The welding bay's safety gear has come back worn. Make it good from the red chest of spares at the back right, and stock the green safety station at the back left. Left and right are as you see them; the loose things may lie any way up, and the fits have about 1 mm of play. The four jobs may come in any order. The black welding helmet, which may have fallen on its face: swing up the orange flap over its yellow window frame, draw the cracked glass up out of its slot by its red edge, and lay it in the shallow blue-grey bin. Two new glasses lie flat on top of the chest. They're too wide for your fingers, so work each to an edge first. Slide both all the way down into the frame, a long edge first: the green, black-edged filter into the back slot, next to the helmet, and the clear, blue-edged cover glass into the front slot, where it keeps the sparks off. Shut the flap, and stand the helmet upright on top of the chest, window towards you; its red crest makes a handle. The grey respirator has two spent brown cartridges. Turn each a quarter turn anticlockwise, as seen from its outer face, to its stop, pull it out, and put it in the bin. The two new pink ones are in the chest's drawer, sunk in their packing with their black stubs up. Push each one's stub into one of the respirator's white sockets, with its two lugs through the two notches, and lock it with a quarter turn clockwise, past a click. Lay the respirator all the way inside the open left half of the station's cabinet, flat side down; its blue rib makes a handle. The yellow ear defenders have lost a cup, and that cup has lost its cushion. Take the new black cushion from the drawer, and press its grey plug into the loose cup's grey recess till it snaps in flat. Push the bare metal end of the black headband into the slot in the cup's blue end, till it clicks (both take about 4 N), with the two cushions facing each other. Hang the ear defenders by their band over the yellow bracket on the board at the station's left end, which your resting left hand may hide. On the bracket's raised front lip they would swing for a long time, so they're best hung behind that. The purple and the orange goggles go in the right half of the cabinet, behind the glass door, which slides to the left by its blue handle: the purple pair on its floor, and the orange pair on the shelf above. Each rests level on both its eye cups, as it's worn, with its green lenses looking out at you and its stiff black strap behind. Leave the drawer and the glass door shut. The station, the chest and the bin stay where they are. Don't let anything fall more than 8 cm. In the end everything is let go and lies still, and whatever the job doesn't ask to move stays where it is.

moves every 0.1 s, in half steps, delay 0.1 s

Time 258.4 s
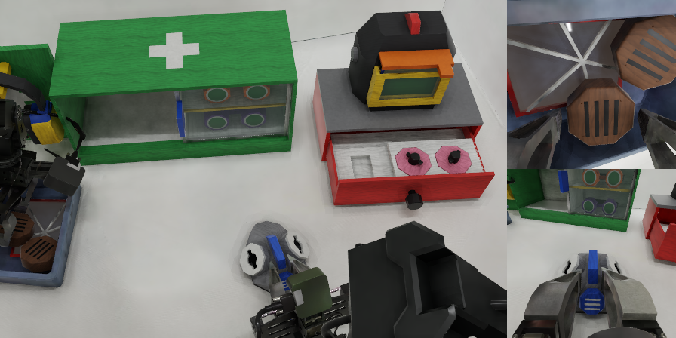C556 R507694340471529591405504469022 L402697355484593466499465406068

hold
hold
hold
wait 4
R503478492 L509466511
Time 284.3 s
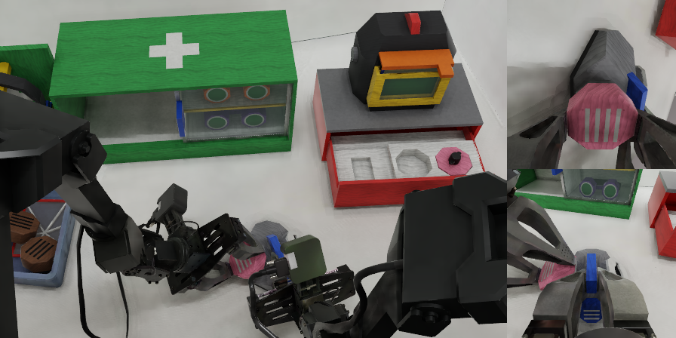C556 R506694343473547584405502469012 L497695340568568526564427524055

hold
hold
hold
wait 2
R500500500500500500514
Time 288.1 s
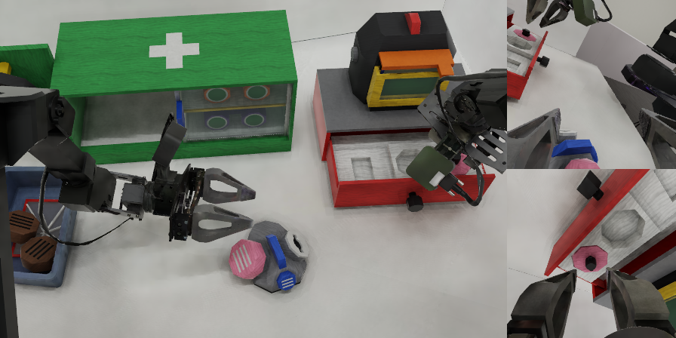C556 R584682381520594528573505432035 L499670349599504489492452413069

R500498506 L504494502
L502494504
L502494502
L502496502
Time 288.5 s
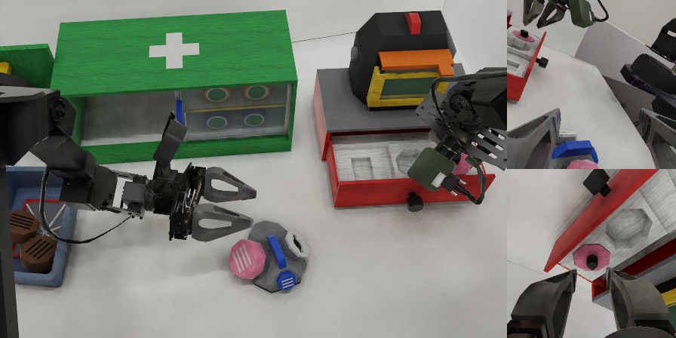C556 R584682381521594528574503433035 L499669349599504488491453412069

hold
hold
hold
hold
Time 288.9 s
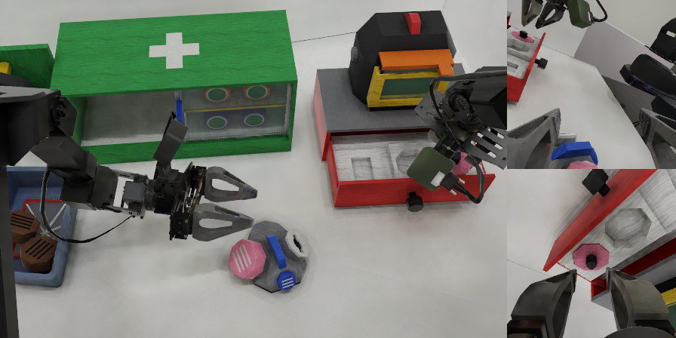C556 R584682381521594528575503433035 L500669349599503488491453412069

R506514502
R509524507
R511528507
R513522507
R513518507
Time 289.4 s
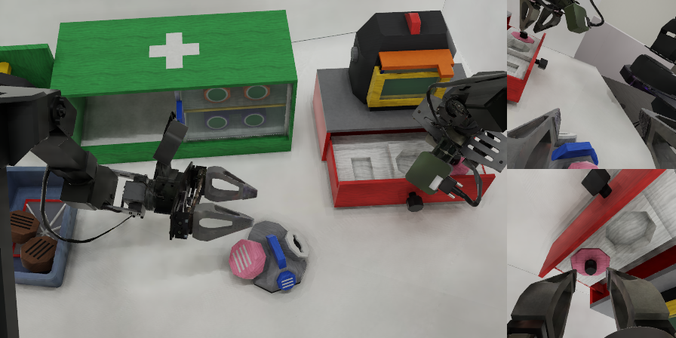C556 R585686382521594528575502434035 L500669349599503488491453412069

R512516505
R510514505
R512514503
R509512507
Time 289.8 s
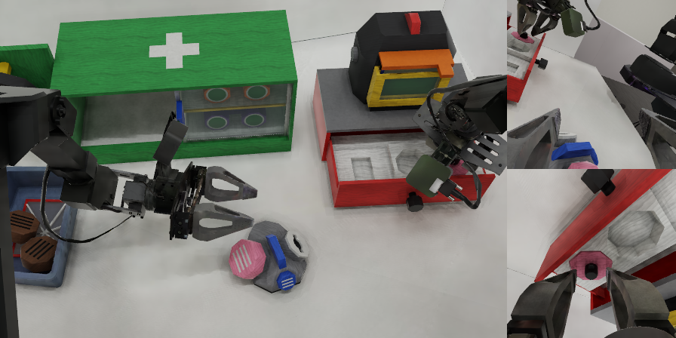C556 R586689383521594528575502434035 L500669349599503488491453412069

R512512505
R510508503
R508502501
R506500500
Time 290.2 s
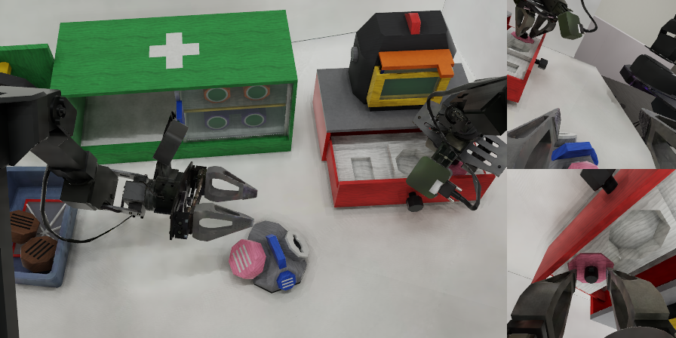C556 R586690383521594528575502434035 L500669349599503488491453412069

R506500500
R506500500
R506500500
R506500500500502500465
R504500500500502500465
R502500500500502500479
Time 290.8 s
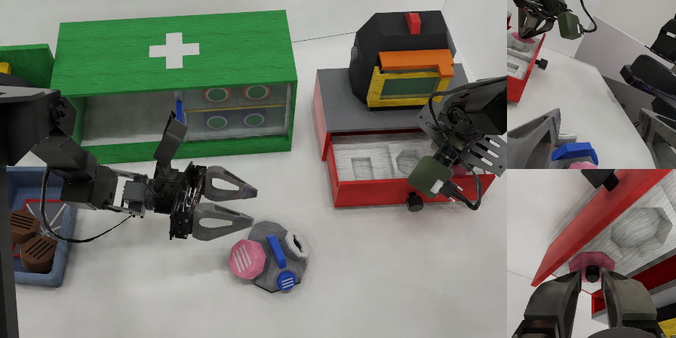C556 R587690383521594528575503434017 L500669349599503488491453412069

R500500500500500500484
R500500500500500500484
R500500500500500500484
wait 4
R500484500 L471496506520506504500
R498470500 L445492512540512505500
R498448502 L432490521546514508500
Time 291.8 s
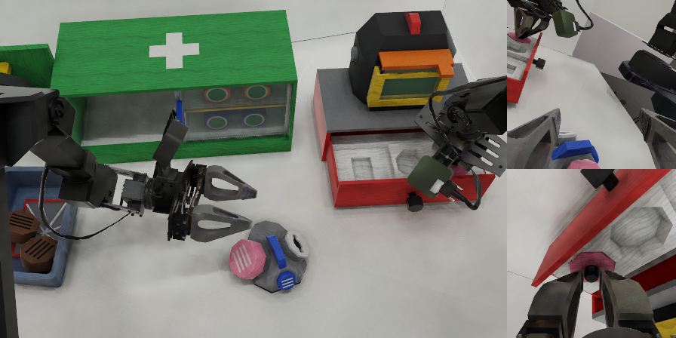C556 R587690383521594527574502433017 L497668349598506483487463408069

R500428502 L432492521542514507500
R490416499510502505490 L459496511524510504500
R480412496517504509490 L481498507510504503500
R445422486540510527490 L494498504
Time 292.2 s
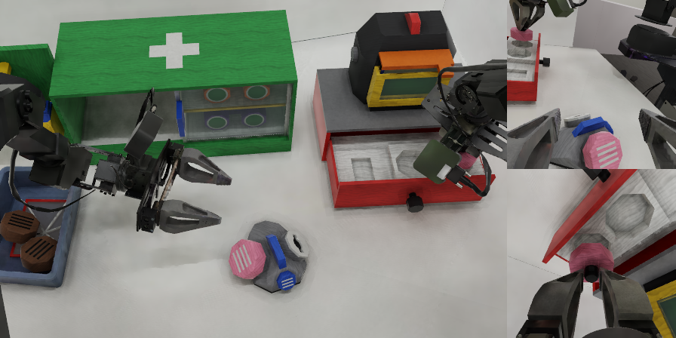C556 R586677384520593531573508432017 L489667351597512479481479404069

R416438465557516545490 L496498504
R381460453555514565490 L496498504
R366476445544508576490 L496500504
R360486441529508585490 L496498504
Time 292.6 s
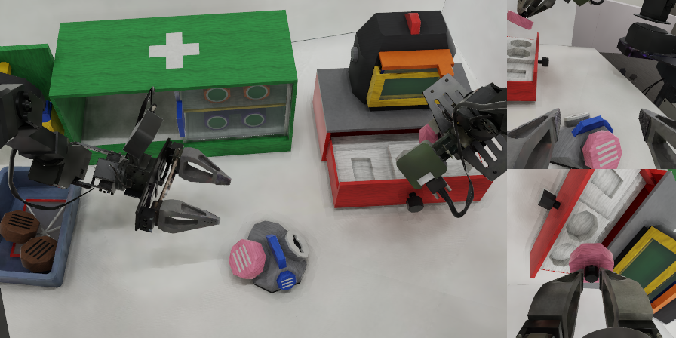C556 R568669378494581558554552434017 L489667351597513478481480404069

R360492439517508590490 L496500504
R363494437501508594490 L498500504
R359496433490500596490
R363498429477494590490
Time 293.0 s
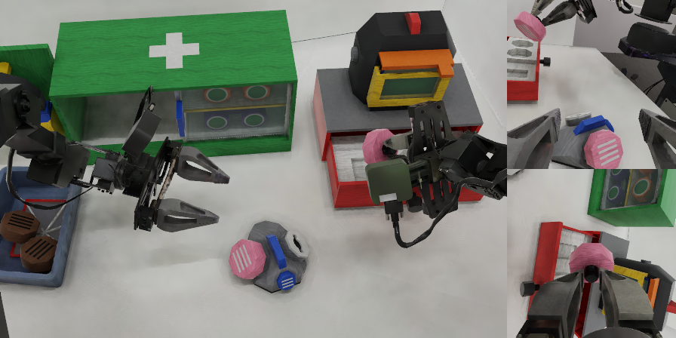C556 R543667369456563565510575435017 L489667351597513479482480404069

R371500432465494588490
R381500436453492583490
R387502437446490578490
R394504442440488572490
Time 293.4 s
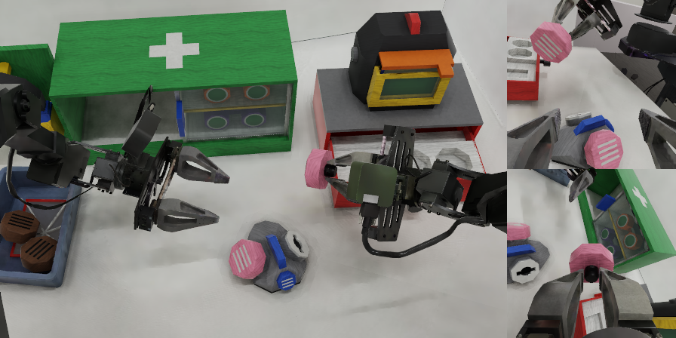C556 R520667358426546549477551417017 L489667351597513479482480404069

R400504450437486567490
R413514457433484561490
R425520462431484555490
R444520470443486542490
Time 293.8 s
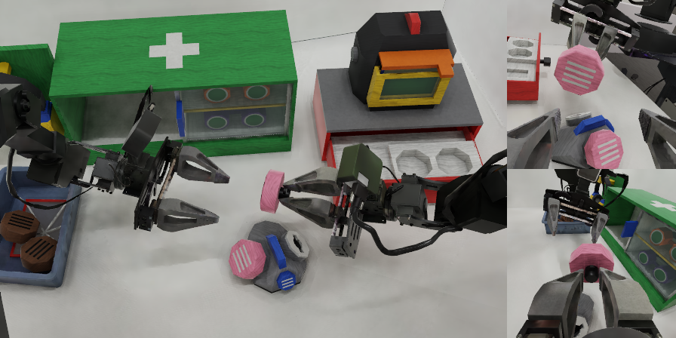C556 R504669350409530527473502404017 L489667351597513479482480404069

R456514472457488533490
R473506480477492518490
R485500487491494509490
R493496489
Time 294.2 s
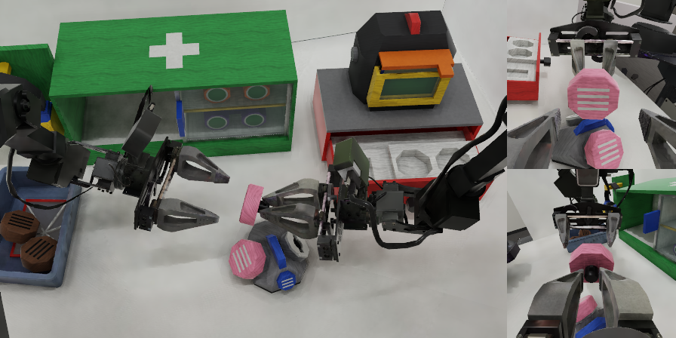C556 R499671348404522518478481404017 L489667351597513479482480404069

R495496492
R496496494
R495496492
R495498492
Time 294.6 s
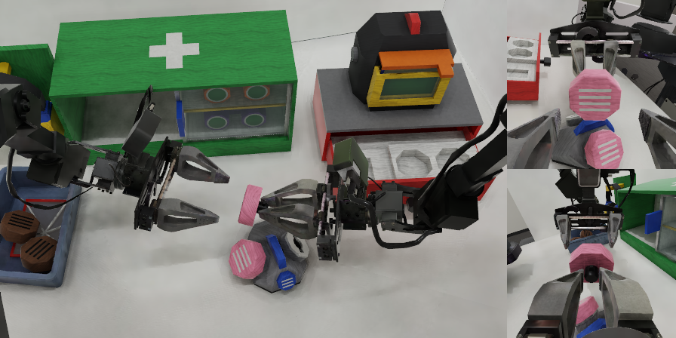C556 R499670347404522517479480404017 L489667351597513479482480404069

R496498494
hold
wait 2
L516504495498500500500
L531504492496502500500
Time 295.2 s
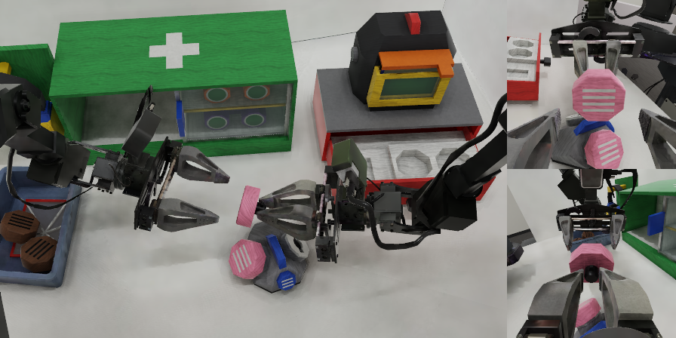C556 R498670347404521516479480404017 L489667352597513480482480404069

L537506489
L535508485
L527508488
L521510490
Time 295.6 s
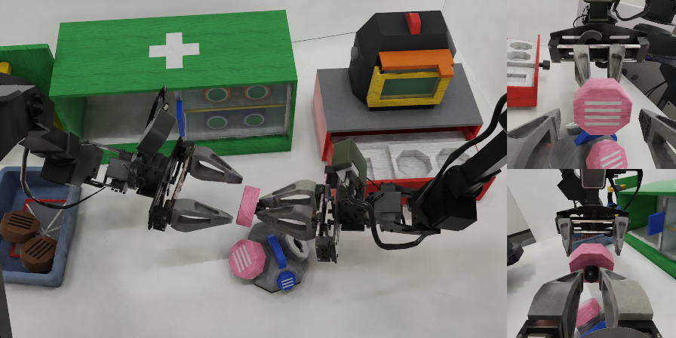C556 R498670347404521516479480404017 L494667351597513479481480404069

L519510487
L517510487
L517508487
L517508487
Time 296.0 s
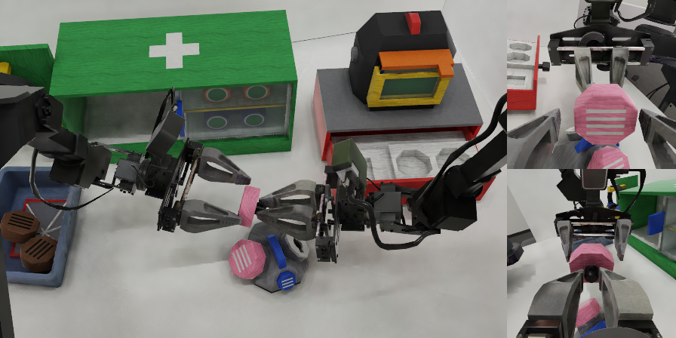C556 R498670347404521516479480404017 L497667351597513479482480404069

L517510485
L511508487
L505508488
L503506490
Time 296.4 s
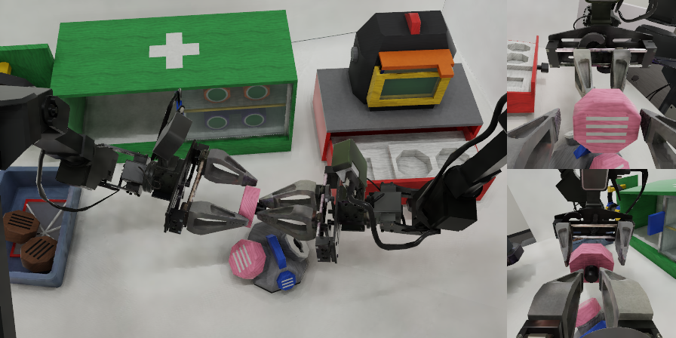C556 R498670347404521516479480404017 L499668350597513479482480404069

L501506490
L503506490
L501506492
L502506494498502502460
L502504496500502502460
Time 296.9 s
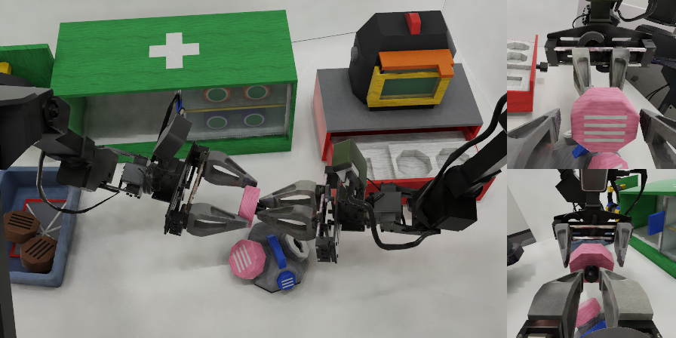C556 R498670347404521517479480404017 L499668350597513478481479404057

L502502496500502500460
L500502498500502500460
L500502498500500500460
L500502498500500500460
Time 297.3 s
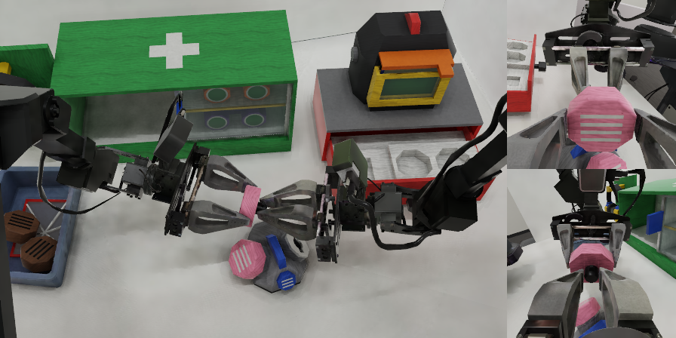C556 R498670347404521517479480404017 L499668350597513478481479404056

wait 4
R500500500500500500514
R500500500500500500510
R500500500500500500507
R500498504
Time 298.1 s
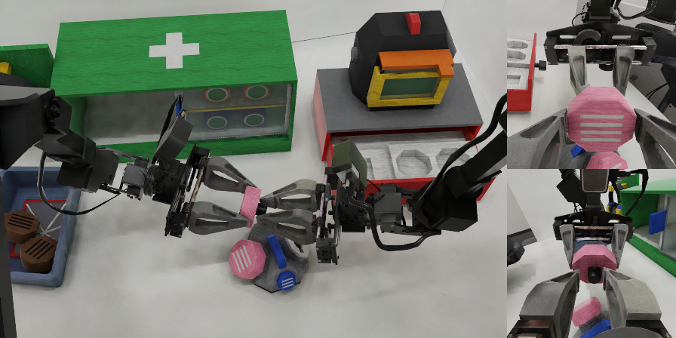C556 R498670346404521516480480404026 L499669349597513478481479404056

R532490501
R560478497
R558432497512514505500 L503492508505520512490
R538390499523526512500 L501488516512540525490
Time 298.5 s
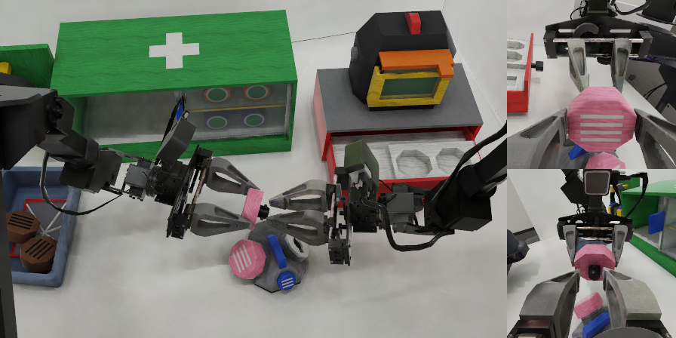C556 R505666346404520518478481404026 L499669348595515474478478405056

R517370487529530516500 L506480525521556542490
R509370485527534518500 L510470529530562553490
R510422479507550513500 L511464533537558563490
R510472481491556509500 L511464535541554569490
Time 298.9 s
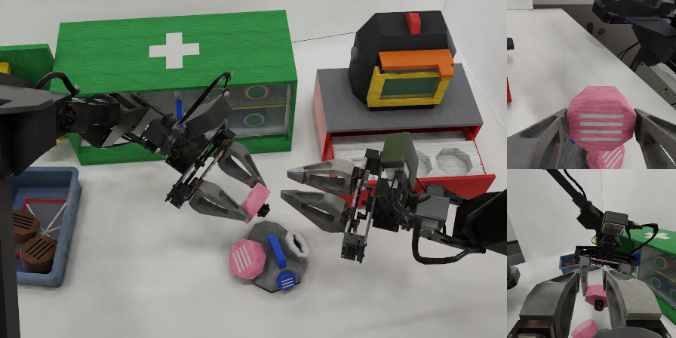C556 R506643343408505540460493409026 L501668351572545447453476415056

R511506483484548503500 L508468531531534545490
R515528485480546496505 L507466533532526547490
R518530497484536495505 L500472530526512532490
R513542483481536492500 L507462535535516543490
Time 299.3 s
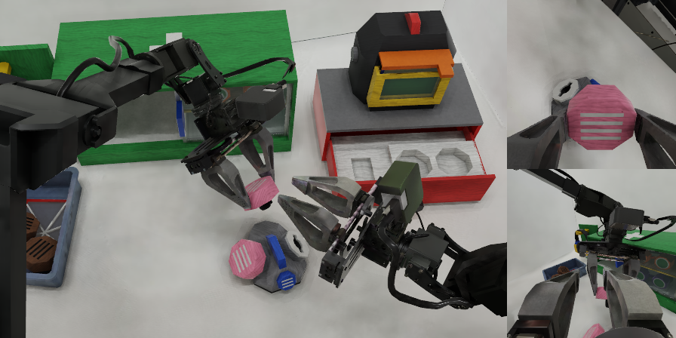C556 R505645338420509560440484422030 L502666354543570443444471422056

R517538493483532493500 L506466527526512528490
R509556483477538486500 L514460531535512541490
R515554493481534486500 L508466527528506528490
R507570483473542484500 L511458535539508541490
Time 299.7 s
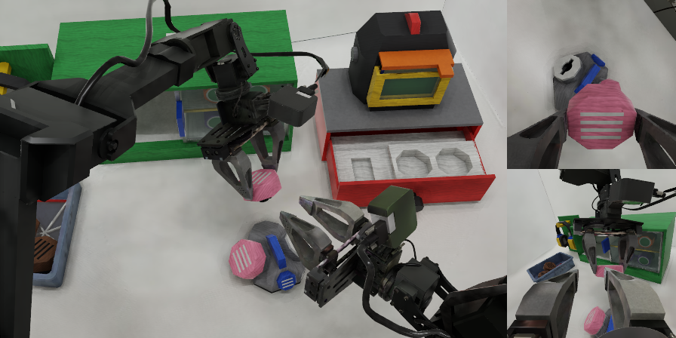C556 R507652336435520573424479438030 L502665356520585451445468423056

R507600489476542474500 L513454541550506554490
R503634482479534462500 L516448545561506563490
R505642490485528461500 L521448538556506551490
R506638496491526463500 L515450535549502538490
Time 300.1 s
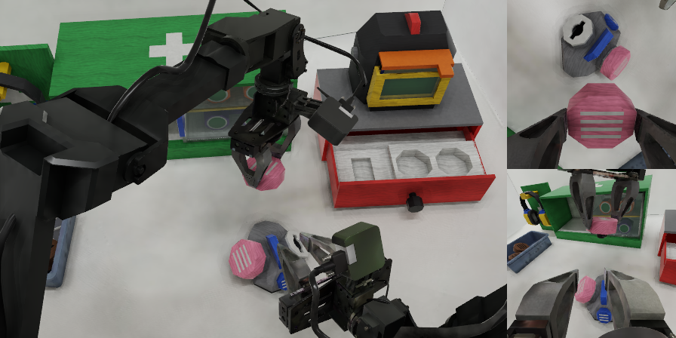C556 R509672334457539581410489458030 L504662360485596476452471417056

R502608498494522471500 L508460529533498519490
R502584498496518480500 L502470524520498506490
R502548500497510490500 L502474520512498497490
R500524500498504496500 L503476518508498497490
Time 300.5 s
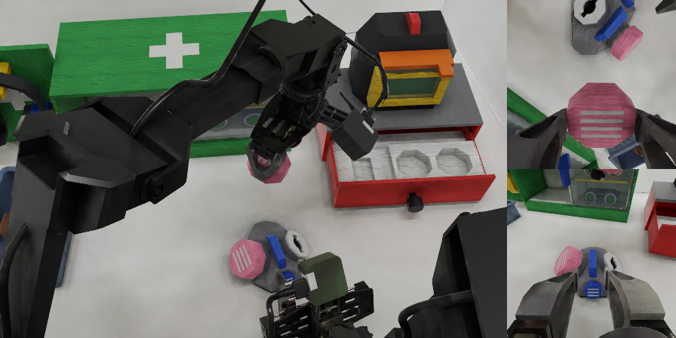C556 R509688334471546584405500467030 L504660362475596486454475415056

R500510502 L505474516508498495490
R498506502 L505474516508496495490
R498506502 L503480512506496496490
R498506502 L503484510506498496490
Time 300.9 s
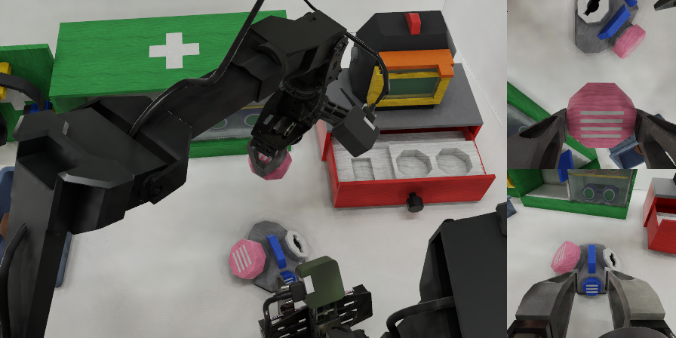C556 R509688333472546584405501468030 L505658363476596488455478414056

R500504502 L500490506
L498494504
hold
hold
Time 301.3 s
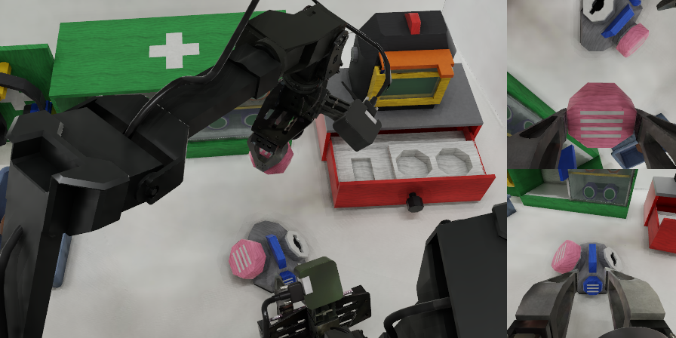C556 R509689333472547584405501468030 L505657364477597489455480413056

hold
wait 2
R497508518
R492514529498502498500
R494514532
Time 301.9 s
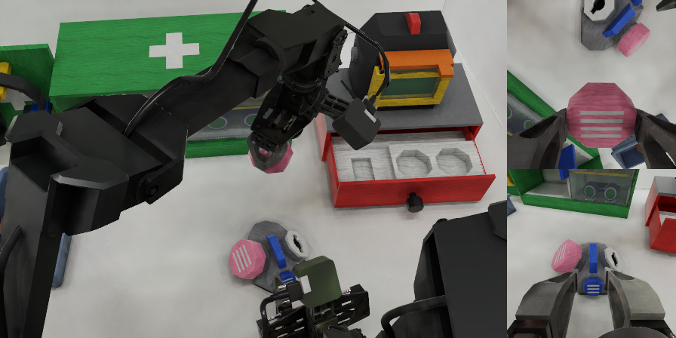C556 R509690336472547584405501468030 L505657364477597489455480413056

R492514527
R490512521
R492510519
R493508515
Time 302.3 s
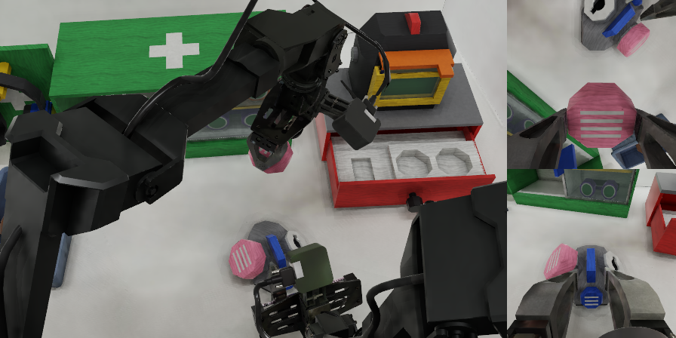C556 R508693340473548584405502469030 L505657364477597489455480413056

R495506512
R495504510500500502490
R495504512500500502490
R493506513500500502494
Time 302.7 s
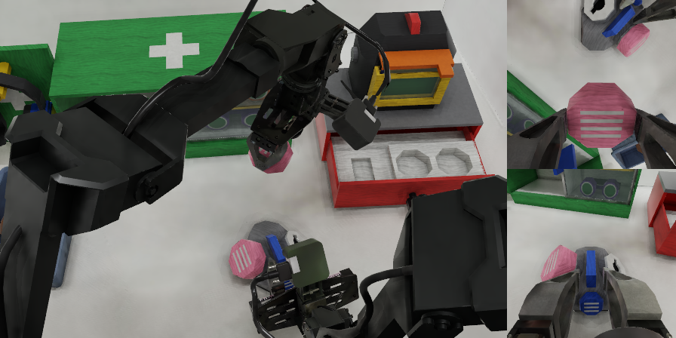C556 R507694342473547584405502468022 L505657364477597489455480413056

R495506514
R497502508
hold
hold
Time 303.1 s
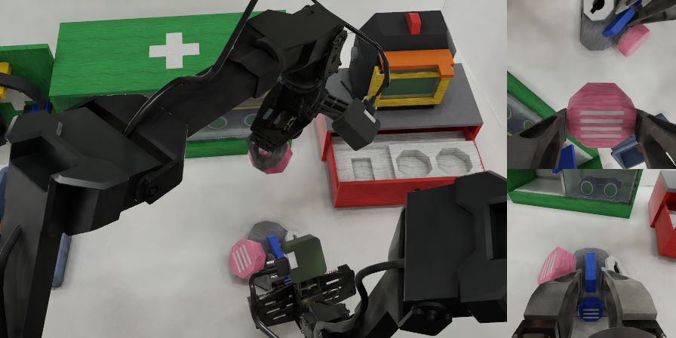C556 R506695343473548584405502468022 L505657364477597489455480413056

hold
hold
hold
R500498502500500500479
R500498500500500500479
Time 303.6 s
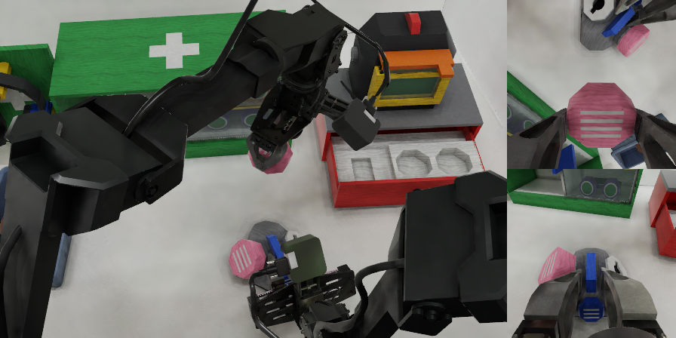C556 R506695343473547584405501468012 L505657364477597489455480413056

R500498502500500500489
R500498502502500500489
R500498500500500500489
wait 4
R500484502 L496516500
R498466502 L490534499
R493458509513480489490 L488542497
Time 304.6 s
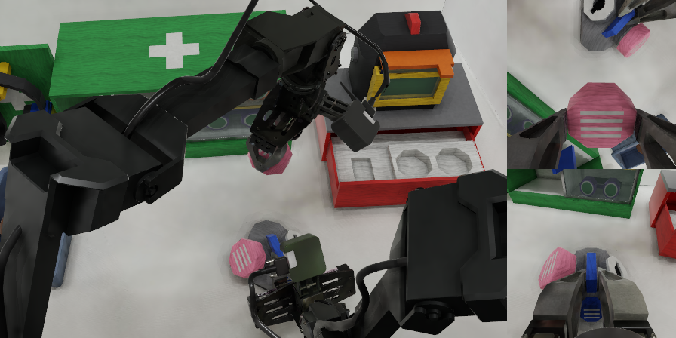C556 R506693344473548584405502469012 L504659364477597490455480413056

R489458511526458476490 L486540497
R484458519539444467490 L492526497
R480458521543440467490 L496514498
R476454522546438472490 L498508498
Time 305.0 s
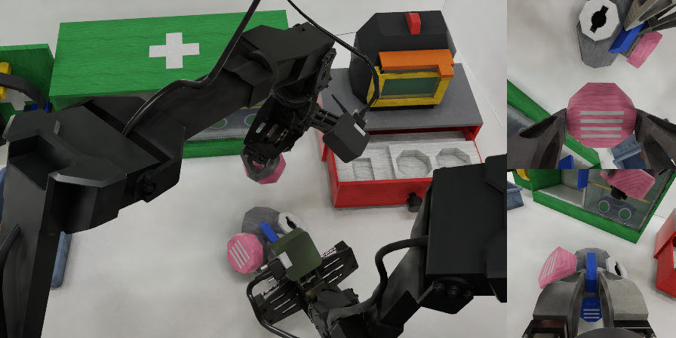C556 R504687347457538582421527445012 L503664364478597490455480413056

R476456522546438474490 L498506498
R481462517540450481490 L498506498
R485468511533462489490 L498506498
R488480501518476495490 L500506498
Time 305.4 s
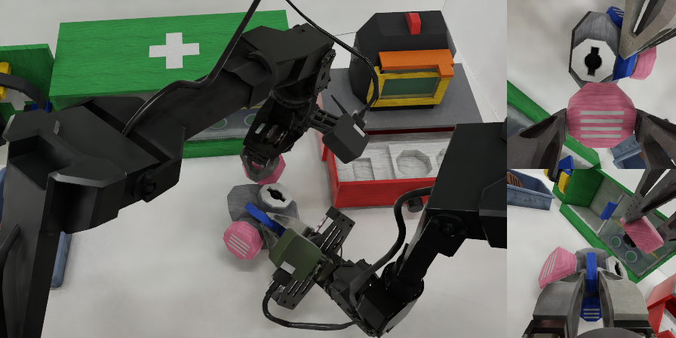C556 R501680352438526574445553435012 L503664363477597490455480413056

R492490495508488499490 L500504498
R497498492 L500504498
R499498492 L500504498
R500500494 L500504498
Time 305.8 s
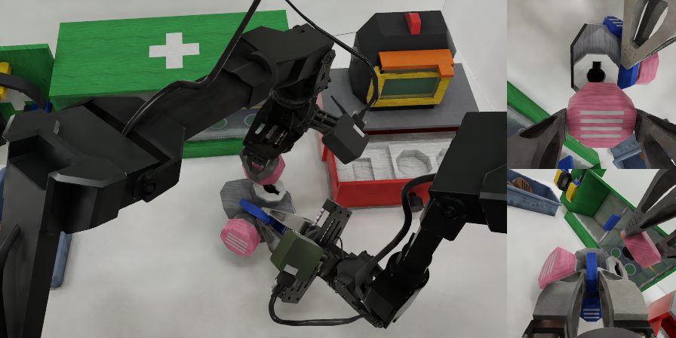C556 R500679352435524572448555434012 L503664363477597490455480413056

R500500494
R500500494
R500500496
hold
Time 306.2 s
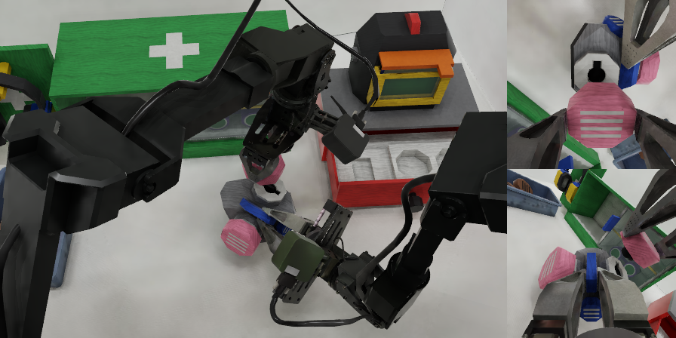C556 R500679351434523572448555435012 L503664363477597490455480413056

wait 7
L508506495
L515510491500502502490
L517512489
L517508491
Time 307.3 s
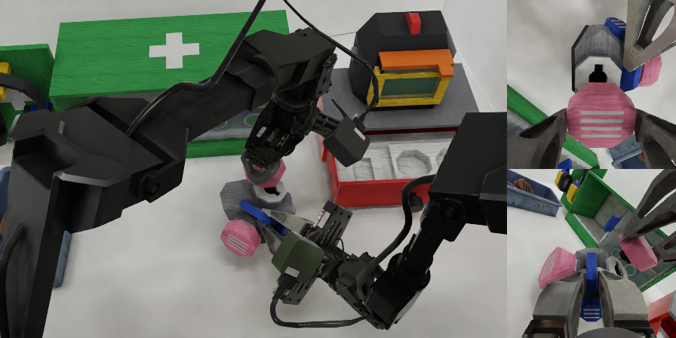C556 R500679351434523571449555434012 L504666362476596489455479413056

L513506493
L510506495
L512508495502504500490
L515510493
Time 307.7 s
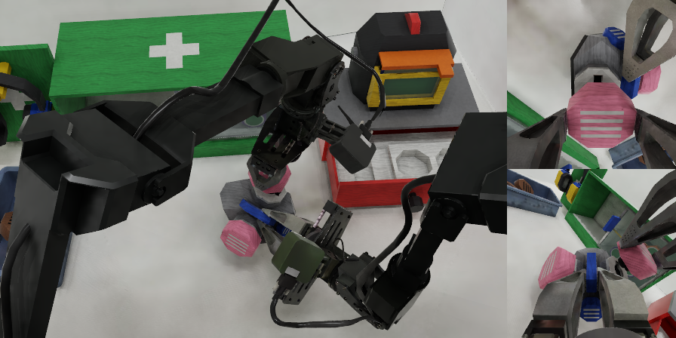C556 R500679351434523571449555434012 L505667361476596490455479413056

L515508493
L510506495
L504504496
hold
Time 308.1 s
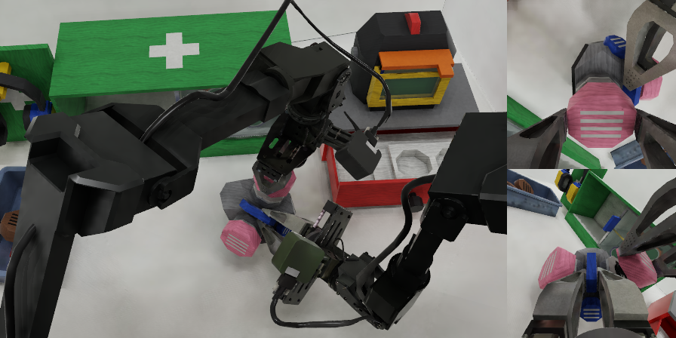C556 R500679351434523571449555434012 L507668361476596490454479414056

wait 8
L496500502
L496498506
L494504506
L492506505
L492512503
L492508503498502500490
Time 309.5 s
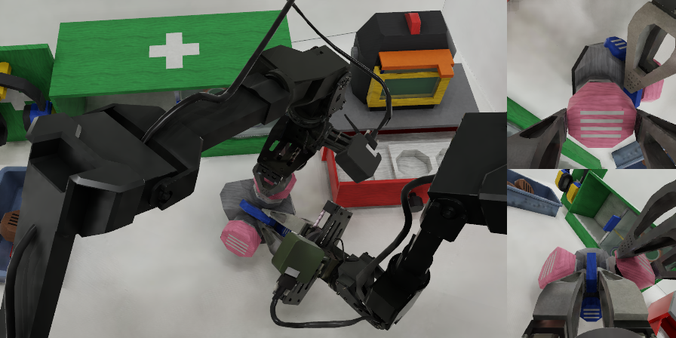C556 R500679351434524571449555434012 L507669360476597491453480414056

L490510503
L490512505
L488516503
L492512503
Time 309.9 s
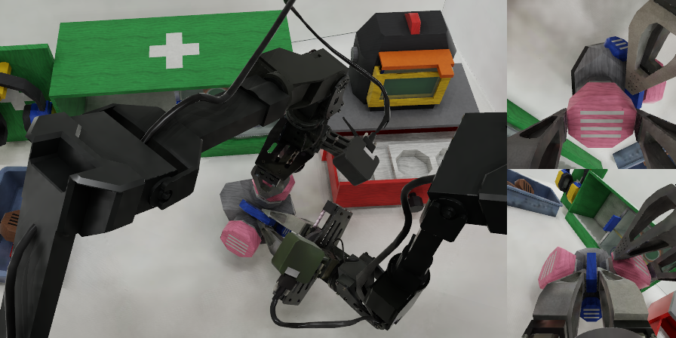C556 R500679351434524571449555434012 L506670360476597491452480414056

L492514501
L494514502
L494518502
L494514502
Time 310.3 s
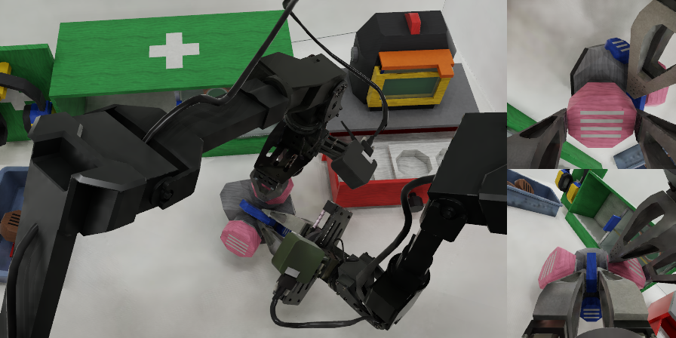C556 R500679351434524571449555434012 L506672360476597491452480415056

L494510502
L494508502
L494508502
L494508502
R500496502 L494508502
L494506502
L494506502
L496506504
L496504504
L494506502
L496506502492526497490
L498506504486552495490
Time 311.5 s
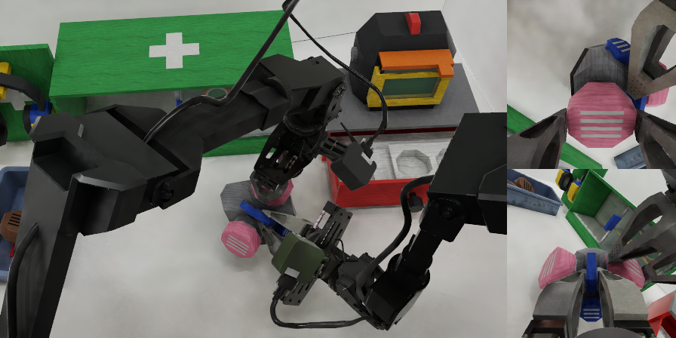C556 R500680351434524571449555434012 L506673360476597491448479417056

L500506504481572492490
L500506504481578492490
L500506504481580492490
L500506504481580492490
